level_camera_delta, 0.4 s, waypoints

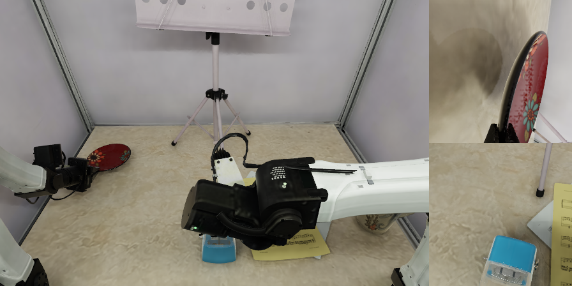R 11 425 317, -24 66 71, 96 3 29, 77. L -418 610 596, 21 58 79, 13 -82 57, 4. Camera 666, -1 64 77, 100 1 0

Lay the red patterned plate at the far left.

R506505502503501494501 L496519510504501500496
